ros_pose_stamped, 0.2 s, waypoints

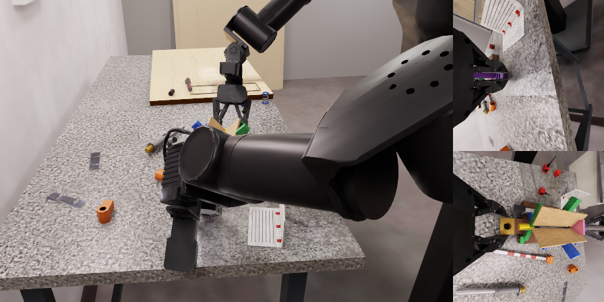R 402 -149 18, -2 50 -86, 100 3 0, 48. L 392 159 20, 2 -67 -75, 100 4 -1, 16. Camera 242 755 499, 16 -86 -48, -98 -18 0
right_pose: {position: {x: 0.4019, y: -0.1492, z: 0.0180}, orientation: {x: -0.671, y: -0.694, z: -0.181, w: 0.188}}
right_gripper: {position: 0.0477}
left_pose: {position: {x: 0.3922, y: 0.1589, z: 0.0198}, orientation: {x: 0.645, y: 0.676, z: -0.250, w: 0.254}}
left_gripper: {position: 0.0157}

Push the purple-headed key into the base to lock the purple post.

right_pose: {position: {x: 0.4019, y: -0.1492, z: 0.0180}, orientation: {x: -0.671, y: -0.694, z: -0.180, w: 0.189}}
right_gripper: {position: 0.0376}
left_pose: {position: {x: 0.3926, y: 0.1515, z: 0.0205}, orientation: {x: 0.644, y: 0.667, z: -0.262, w: 0.269}}
left_gripper: {position: 0.0000}
